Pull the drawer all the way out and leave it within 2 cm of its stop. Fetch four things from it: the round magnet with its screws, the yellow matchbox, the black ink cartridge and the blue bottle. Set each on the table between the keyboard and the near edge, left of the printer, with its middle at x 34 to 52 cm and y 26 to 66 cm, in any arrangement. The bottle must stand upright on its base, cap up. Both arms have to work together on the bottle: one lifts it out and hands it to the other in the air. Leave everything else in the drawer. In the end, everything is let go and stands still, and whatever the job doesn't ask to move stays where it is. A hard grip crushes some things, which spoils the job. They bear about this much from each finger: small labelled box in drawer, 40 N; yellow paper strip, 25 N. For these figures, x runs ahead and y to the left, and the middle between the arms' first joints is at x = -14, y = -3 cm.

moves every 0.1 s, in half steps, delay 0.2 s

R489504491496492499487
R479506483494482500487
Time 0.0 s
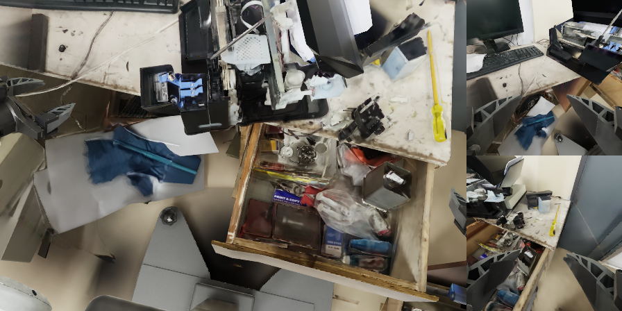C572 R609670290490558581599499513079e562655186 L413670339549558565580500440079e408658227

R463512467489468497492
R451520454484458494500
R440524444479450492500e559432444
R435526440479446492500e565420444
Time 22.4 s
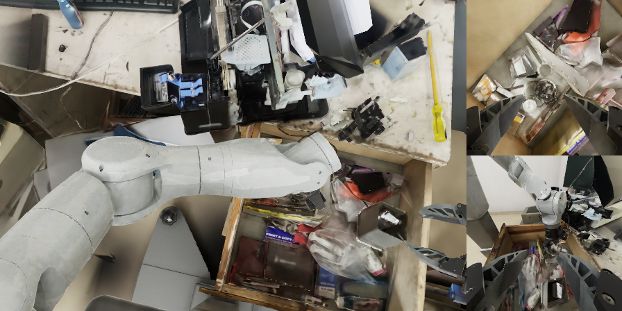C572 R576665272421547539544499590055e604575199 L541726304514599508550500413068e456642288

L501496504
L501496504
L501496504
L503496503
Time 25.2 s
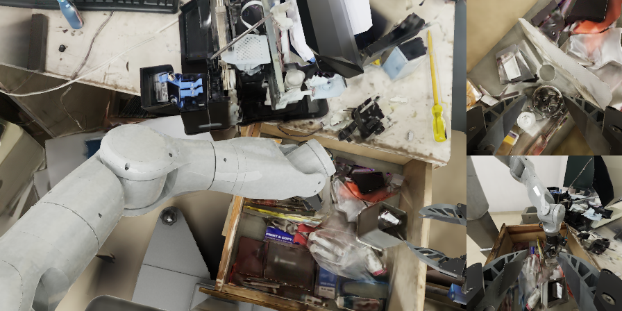C572 R576665272421547539544500590055e604575199 L542737306515598509550500413059e462636290

L499500502501500502484
L500500500500500500484
L500500500499500498492
L499500498500500500492
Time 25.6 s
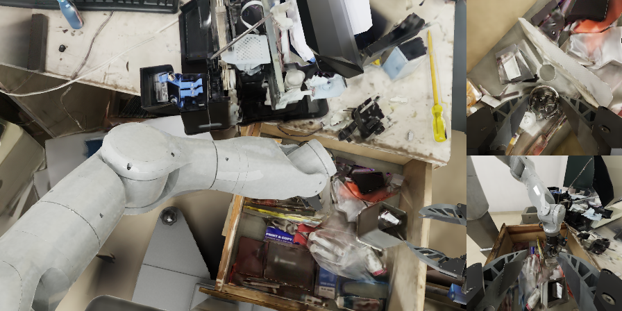C572 R576665272421547539544500590055e604575199 L542737306515598509550500413048e463636290

L499500498500500500492
hold
hold
hold
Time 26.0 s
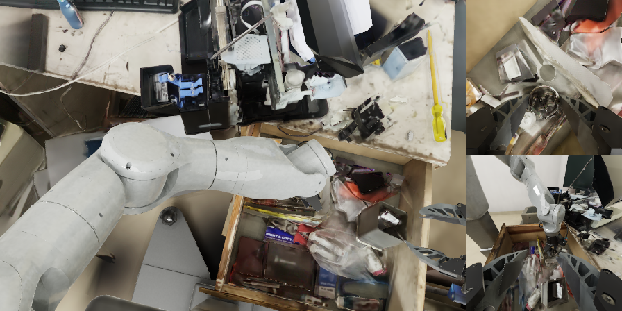C572 R576665272421547539544500590055e604575199 L542737306515598509550500413048e462636290

hold
L500482500
L500464500
L499432498499504498490
L496412493501506498490
L477390484503514495490e437446549
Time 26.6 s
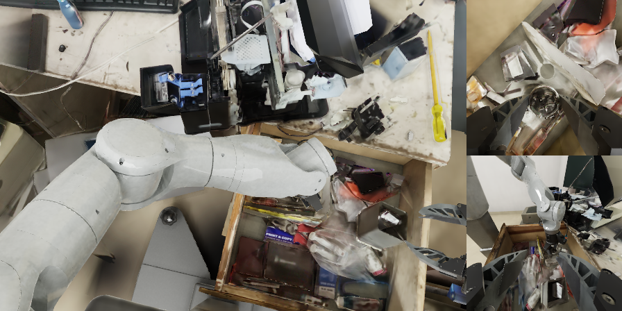C572 R576665272421547539544500590055e604575199 L541732305515599509550500413048e459634293

L462376469502522491490e420430556
L432376474505526494490
L418382468503524495490
L401396474501518498490
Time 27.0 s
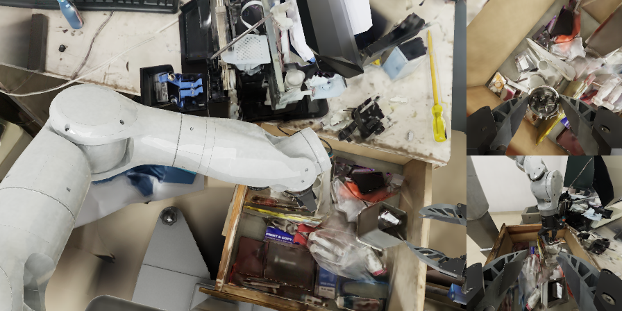C572 R576665272421547539544500590055e604575199 L534711301518598507541499409048e446624301

L391404482501514498490e390410515
L377428485503512497490e376414496
L366448484504512499490
L355470481501512498490
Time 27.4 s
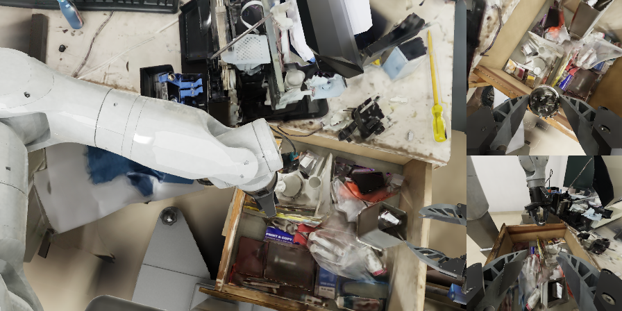C572 R576665272421547539544500590055e604575199 L512692296521598505530499405048e423610304

L356478485502512493490
L354484498501514496490e348458384
L355484509497516497490e371448369
L356476542500518500490e398454369
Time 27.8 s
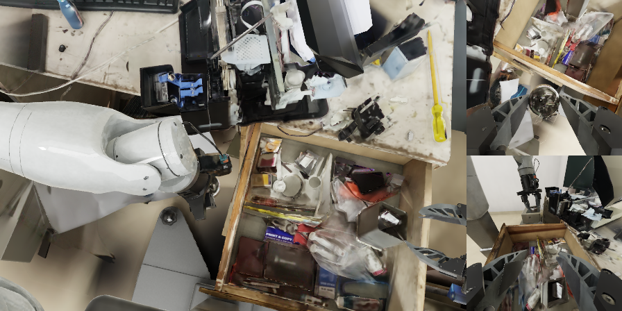C572 R576665272421547539544500590055e604575199 L484685295525597506520500402048e393602291

L347470563499520504490e417472370
L346464592500524508490e444484400
L340460617499526511490e465490429
L352460645500530515490e492486486
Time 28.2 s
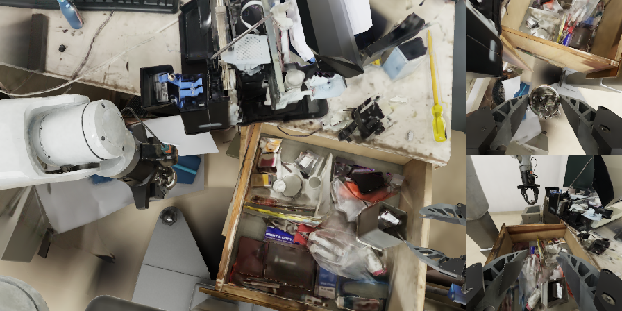C572 R576665272421547539544500590055e604575199 L464682300527596502508500400048e377595273

L372464664501530516490e518482532
L427478673504524513490
L481490664505520509490
L510512649502520506490
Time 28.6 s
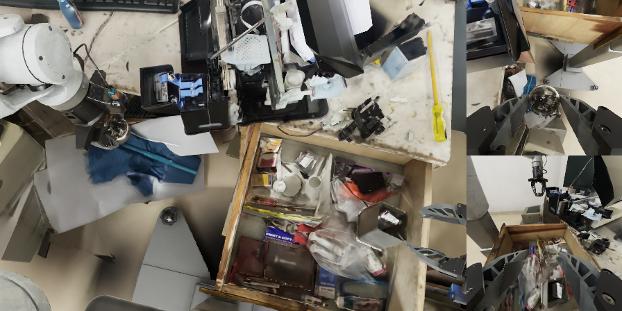C572 R576665272421547539544500590055e604575199 L442676325520598496487499401048e377592272

L520526650501520504490
L511548630501516502490
L500564615502510499490e599554567
L484570575500504500490e570560542
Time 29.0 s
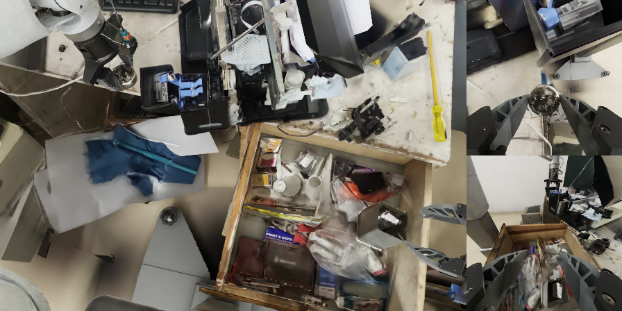C572 R576665272421547539544500590055e604575199 L444679355516599495470500405048e394591293

L485568542498502499490
L487554518
L495544510
L501530504
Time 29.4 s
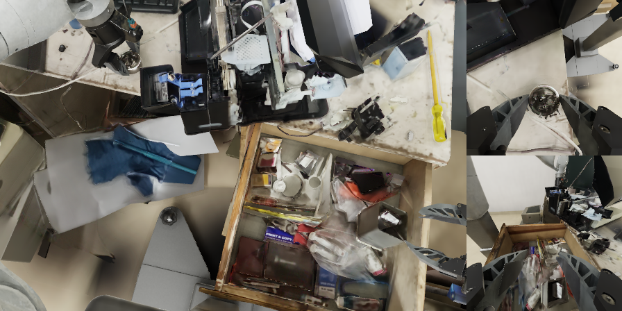C572 R576665272421547539544500590055e604575199 L442692368516599493465499406048e408600302

L501522502
L501510502
L501504502
L502504499
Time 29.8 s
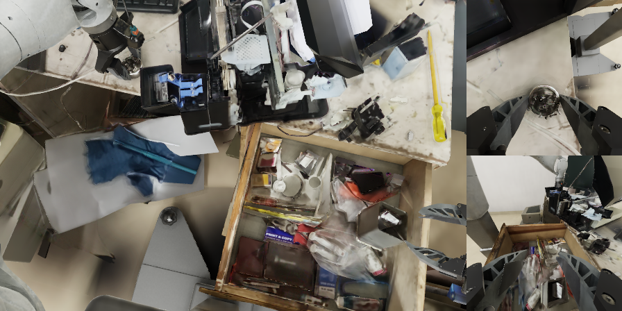C572 R576665272421547539544500590055e604575199 L441697369516598493465499406048e411603302

L502504499
L502504501
L500504500
L500504500
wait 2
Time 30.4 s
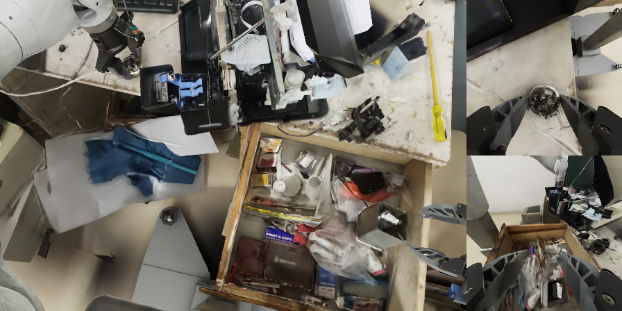C572 R576665272421547539544500590055e604575199 L442697369516598494466500406048e411603302

L499502498500500500523
L499502498500500500523
L498484499500500500516
L496466499
L489440491501506504500
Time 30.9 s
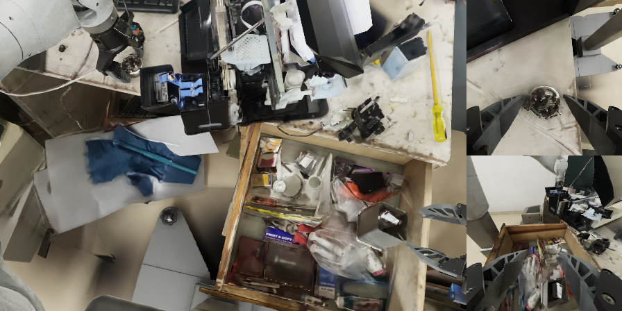C572 R576665272421547539544500590055e604575199 L442697369516598494466500406068e411603302

L484428480504512505500
L470426440508528512500
L458430406510540520500
L466456375511548524500
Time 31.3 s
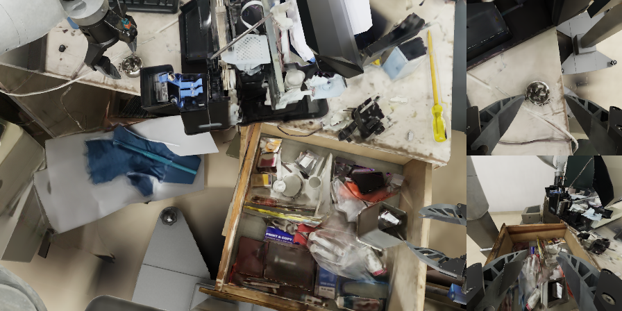C572 R576665272421547539544500590055e604575199 L438686365512599494459500409069e403597298

L475480364515552523500
L488514351511550518500
L497532353510546512500
L517538358506546507500e452530428
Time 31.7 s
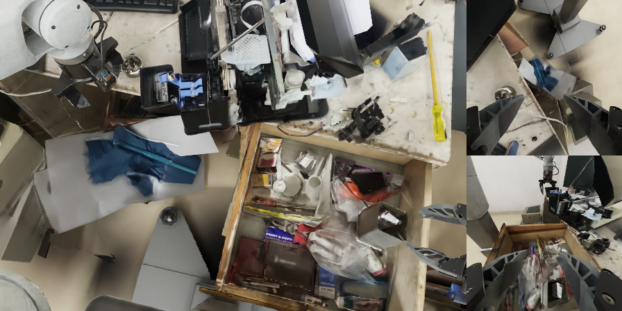C572 R576665272421547539544500590055e604575199 L430680342494600503432498426069e385590284

L535534361501548504500e467528443
L576524395503548503500
L609514425506548505500
L635506461510544505500
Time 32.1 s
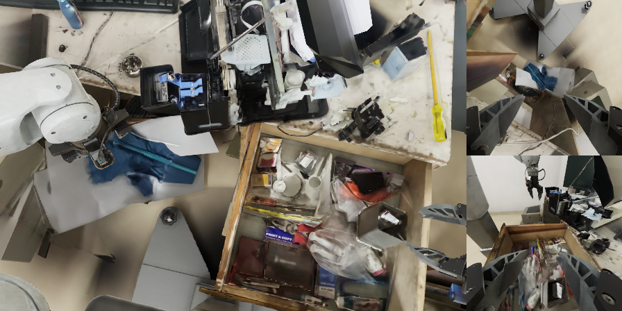C572 R576665272421547539544500590055e604575199 L434687316490599511412496452069e377595273

L642502480512540507500
L648498501516536504500
L649496511516534504500
L647496518516532504500
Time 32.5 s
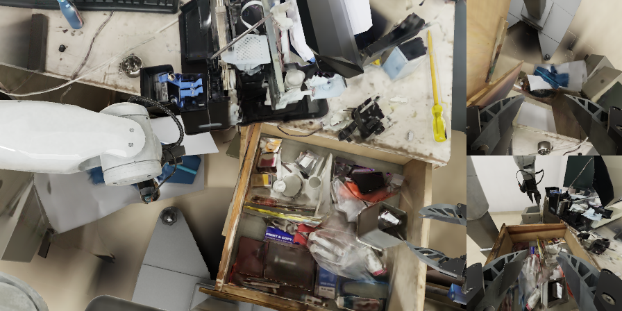C572 R576665272421547539544500590055e604575199 L461688308491597521402495480069e393595291

L650498521517530501500
L649502526516528499500
L647506526516528499500
L645516525516528497500
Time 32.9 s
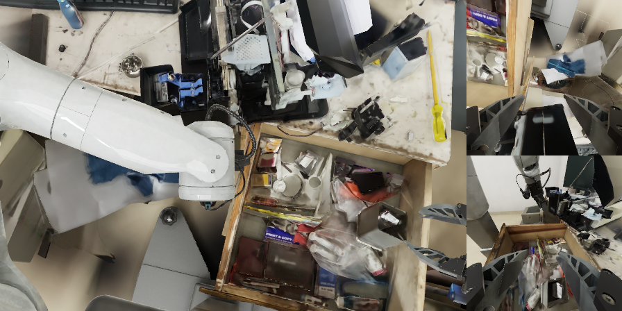C572 R576665272421547539544500590055e604575199 L491688311495594534400494502069e422597306

L646524522516530497500e626508497
L632552516514532498500e616522485
L619574516516534499500
L588604504516538497500
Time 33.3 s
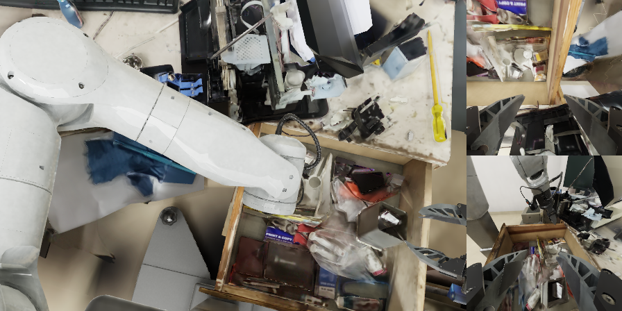C572 R576665272421547539544500590055e604575199 L521692315506590544403495524069e447601307

L572620496515544496500
L540616503514536498500
L531600514512528499500
L519570522506514500500e512550478
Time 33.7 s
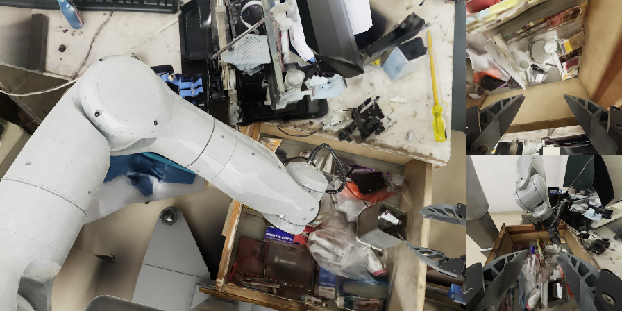C572 R576665272421547539544500590055e604575199 L540712315523584549414495550069e462611302

L509548524e505540482
L504520515
L504504507
L503498503
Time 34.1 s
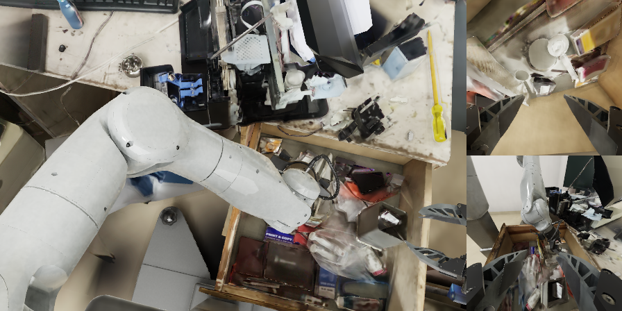C572 R576665272421547539544500590055e604575199 L544726318528582550419493558069e466620298

L503496503
L503496503
L503496503
L501498504
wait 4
L505508509502502499495
L507518517502504499495
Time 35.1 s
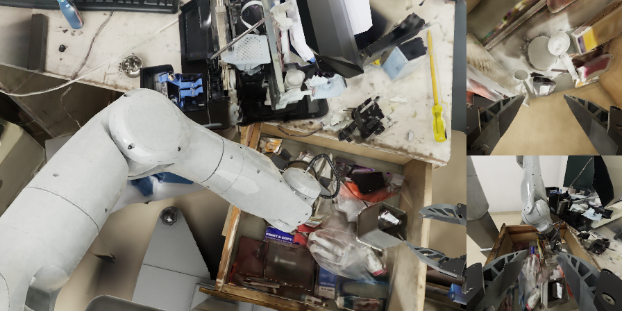C572 R576665272421547539544500590055e604575199 L544726319528582550419493558069e466621297

L504530520
L504536522
L505532517
L504526513
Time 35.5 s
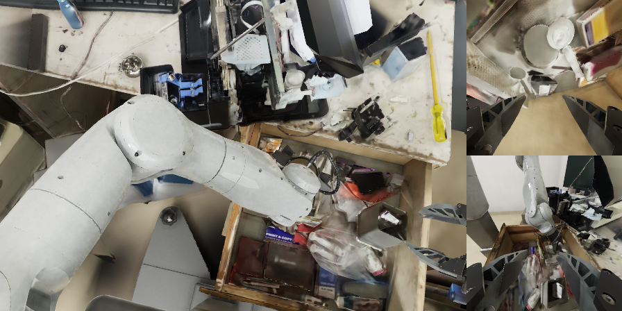C572 R576665272421547539544500590055e604575199 L546729323530581550420493559065e467623296

L501520510
L500518506
L499512502
L498508499
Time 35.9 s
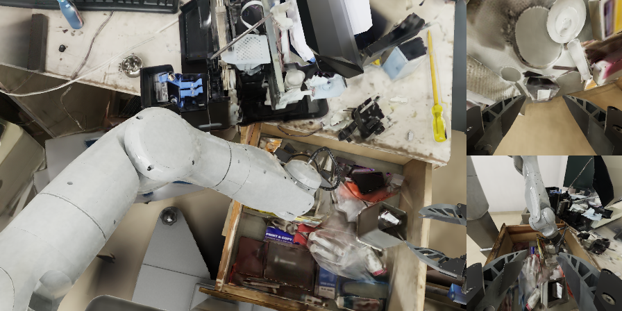C572 R576665272421547539544500590055e604575199 L548733326530581550419493559065e469626293

L498504499
L497504497
L497504497
L497504497
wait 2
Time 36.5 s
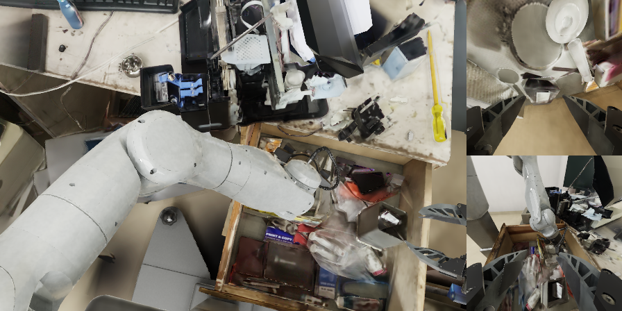C572 R576665272421547539544500590055e604575199 L548734326529581550419493559065e470627293

L500500500500502500492
L500500500500502500492
L500500500500500500484
L500500500500500500484
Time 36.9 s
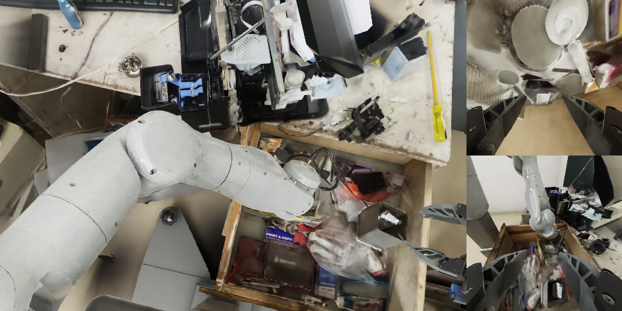C572 R576665272421547539544500590055e604575199 L548734326530581550420493559060e470627292

L500500500500500500484
L500500500500500500484
L500500500500500500484
L500500500500500500484
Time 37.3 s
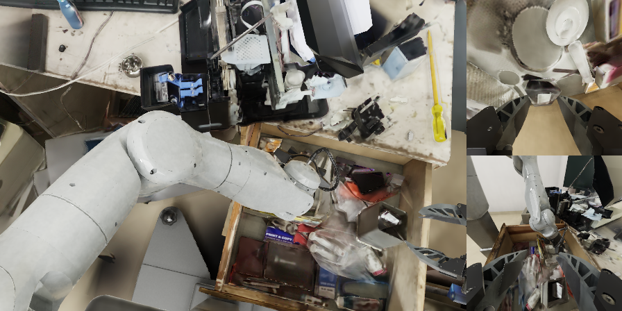C572 R576665272421547539544500590055e604575199 L548734325530581550420493559041e470627292

L500500500500500500492
L497484497500500500492
L495468491500500500492
L487450468498500501490
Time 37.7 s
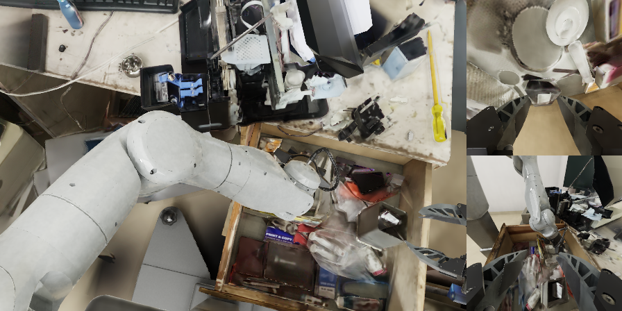C572 R576665272421547539544500590055e604575199 L547734325530581550420492560040e469626293

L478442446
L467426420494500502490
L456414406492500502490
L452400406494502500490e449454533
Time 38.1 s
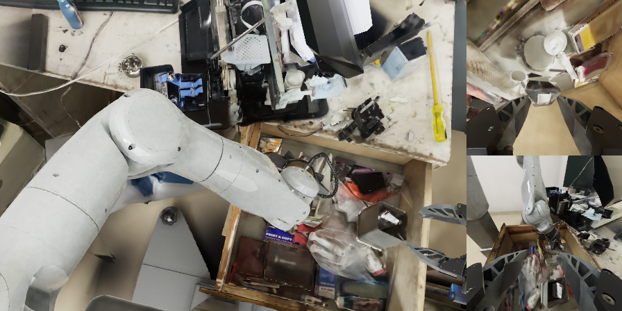C572 R576665272421547539544500590055e604575199 L542725318528582550420491559040e465620298

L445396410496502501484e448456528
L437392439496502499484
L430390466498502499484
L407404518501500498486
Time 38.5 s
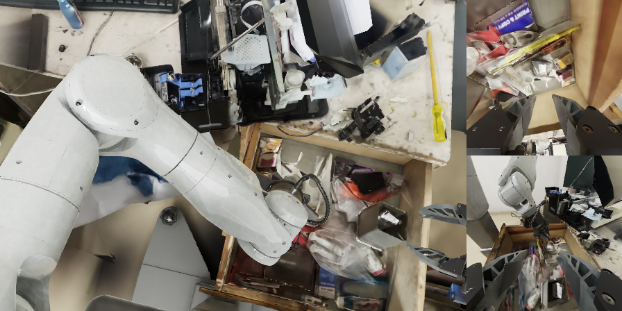C572 R576665272421547539544500590055e604575199 L531706301526584547420492559024e455610305

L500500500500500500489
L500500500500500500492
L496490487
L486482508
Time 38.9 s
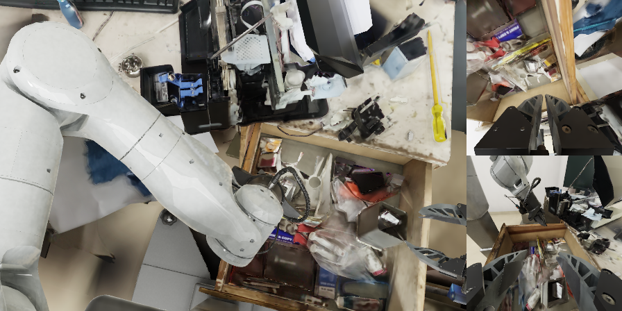C572 R576665272421547539544500590055e604575199 L521695300526585547420492559001e445601308

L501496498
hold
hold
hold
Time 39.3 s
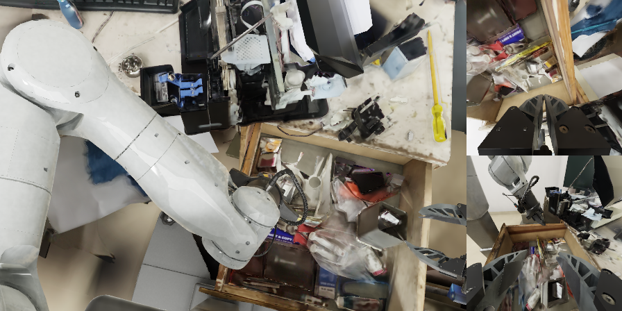C572 R576665272421547539544500590055e604575199 L520693300526585546420492560000e445601308

hold
L514512498500500500540
L526526497498500501540
L539558499495496504540
L545580504493494506532
L541590505490490507519
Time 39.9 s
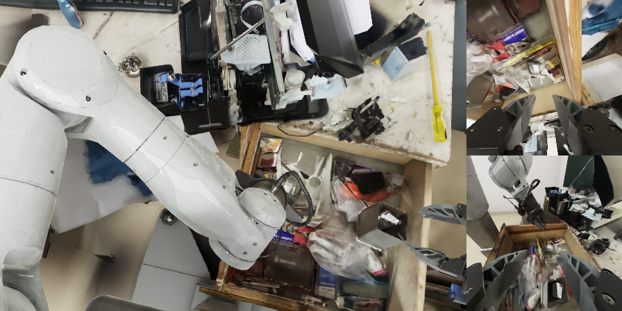C572 R576665272421547539544500590055e604575199 L523697300526585546420493559036e448604307

L531594508490488509508
L525588516492490507500
L520580517493494504500
L507560519497496503500
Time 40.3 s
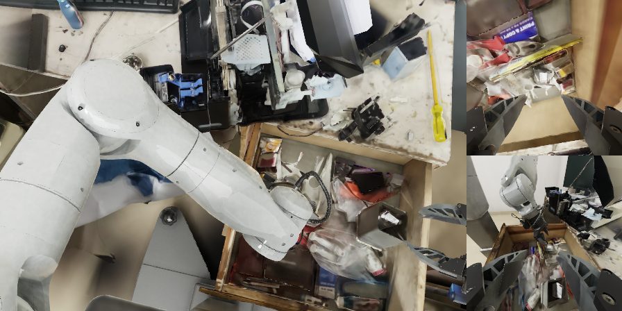C572 R576665272421547539544500590055e604575199 L532714301519589541417493555061e457614303

L504544513
L500524508
L499510502
hold
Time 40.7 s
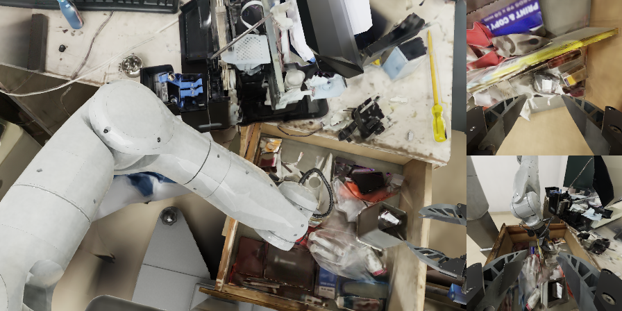C572 R576665272421547539544500590055e604575199 L534724304517590539416493553061e460620300

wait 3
L500514506
L499524513
L499532517
L501536518501500502500
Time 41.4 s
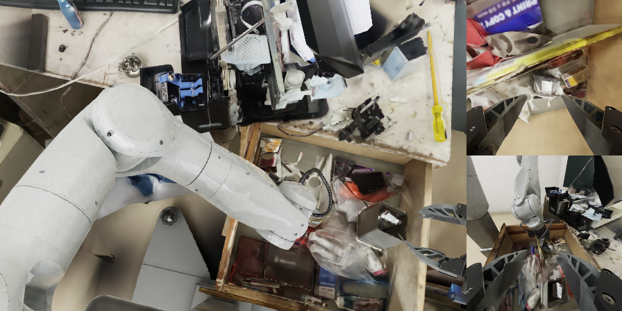C572 R576665272421547539544500590055e604575199 L534727305517590539416493554061e461622299

L502532514
L501526512
L503520510
L500516508
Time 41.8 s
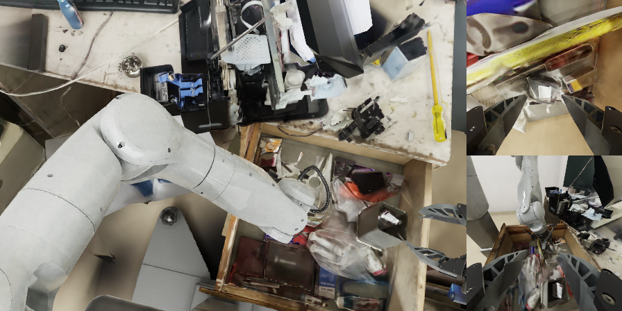C572 R576665272421547539544500590055e604575199 L534733308517590539416492554061e462625297

L501508504
L500504500
hold
hold
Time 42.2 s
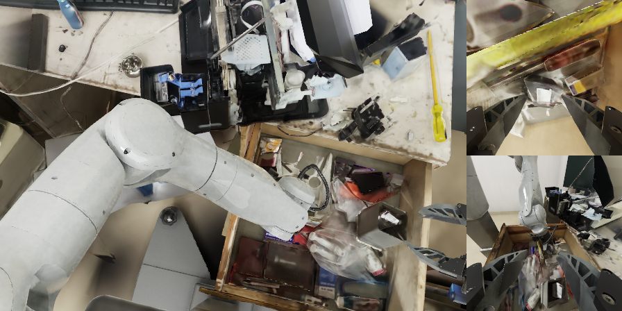C572 R576665272421547539544500590055e604575199 L535735309517590540416492553061e463626296

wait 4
L498502499500500500492
L498502499500500500492
L499502498500500500484
L499502496500500500484
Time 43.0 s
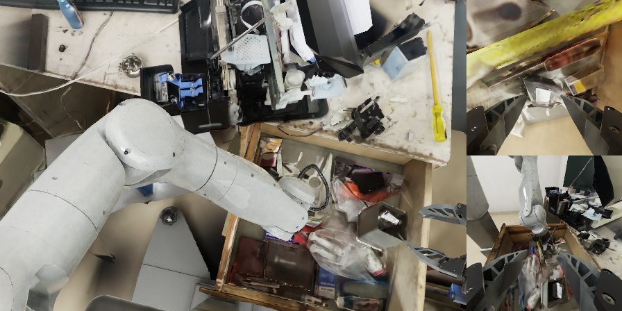C572 R576665272421547539544500590055e604575199 L535735309517590540416492553057e463626296

L499502496500500500484
L499502496500500500484
L501502496500500500484
L501502496498500501484
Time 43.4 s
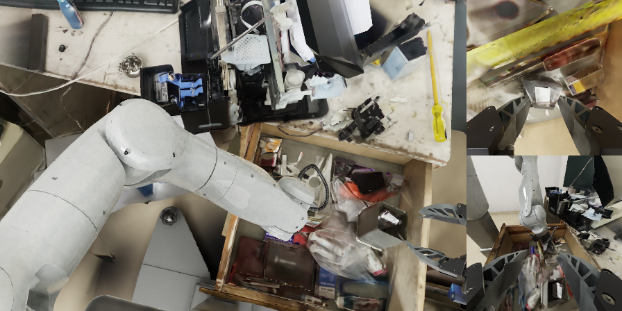C572 R576665272421547539544500590055e604575199 L535735309517590540416492553038e463626296

L501502496498500501492
L499500496498500501492
L499500496500500500492
hold
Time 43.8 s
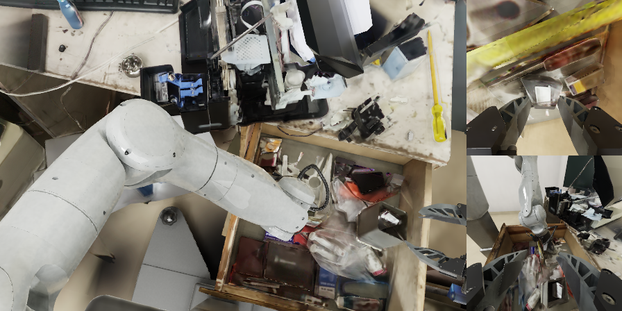C572 R576665272421547539544500590055e604575199 L535735309517590540416492553036e463626296

L499484496
L499466498
L501438504
L503422503
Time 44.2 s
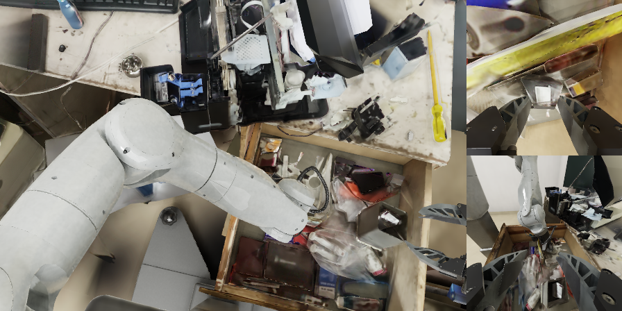C572 R576665272421547539544500590055e604575199 L534734308516591539416492554036e463625297

L499408496
L495400491501498498490
L479384483501496498490e454450530
L464370477501496498490e444444529
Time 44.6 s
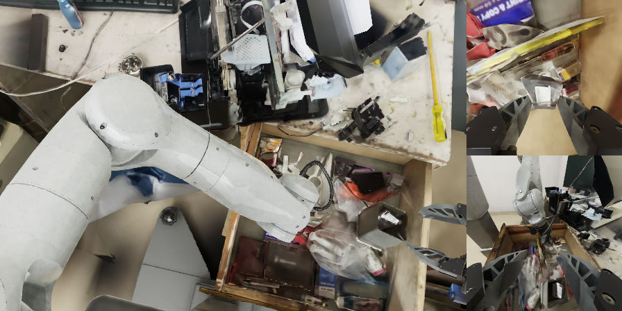C572 R576665272421547539544500590055e604575199 L533720307515591540416491553036e459617302

L437376477499496496490
L418386482
L388416495502496499490
L375436501
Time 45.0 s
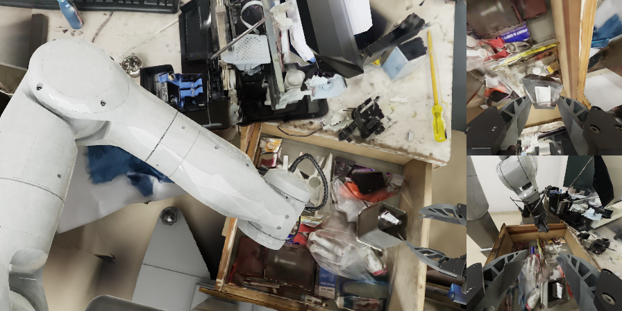C572 R576665272421547539544500590055e604575199 L521697302514591539414492550036e446606307

L362462511500496500490e363442486
L357476518e351448466
L356486529502496499490
L357492531
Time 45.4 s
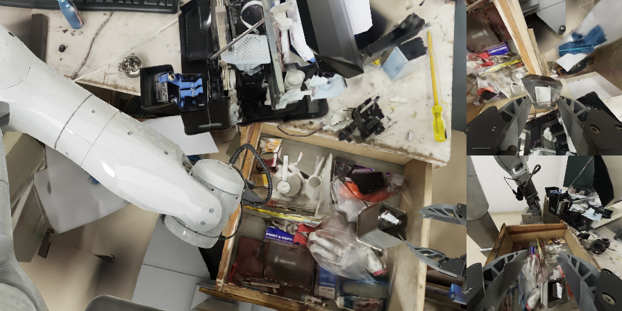C572 R576665272421547539544500590055e604575199 L496686302514591539413492549036e420595305

L357492539501494502490
L359490545501492502490
L365484560502492499490e366528333
L371482566501492498490e398546327
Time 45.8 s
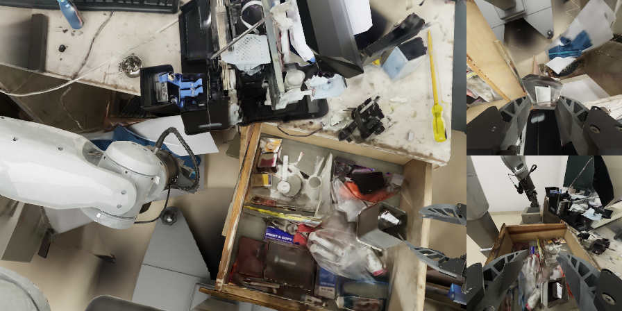C572 R576665272421547539544500590055e604575199 L467685309513591539412492548036e389591287

L379476591504490499490
L386474604504492499490
L412470627506492498490
L428470641506490500490
